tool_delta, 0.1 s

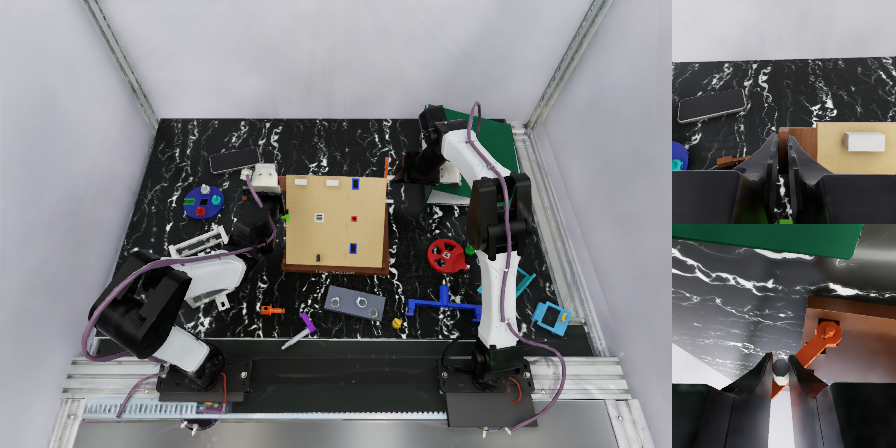R 154 886 665, -26 95 19, -6 18 -98, 13. L -153 777 576, 4 2 100, 100 0 -4, 8. Camera 968, -1 86 51, 100 1 0

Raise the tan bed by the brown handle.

R499508494522500494487 L500500500500500500492
